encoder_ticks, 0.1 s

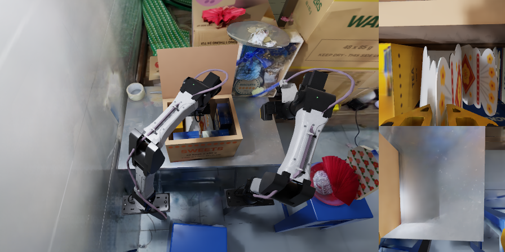R joints -27 75 95 -84 -12 -24, 253 -320 294, 46 0 -89, 0 -100 0, 94. L joints -43 109 114 -80 -17 -41, 331 -8 218, 37 5 -93, 3 -100 -5, 7. Camera -141 39 927, 49 -2 -87, -6 -100 -1
1743,2906,3126,1088,1915,1775,94,1564,3292,3342,1134,1859,1580,7

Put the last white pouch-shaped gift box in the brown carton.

1743,2906,3126,1088,1915,1775,94,1567,3238,3204,1234,1860,1581,3
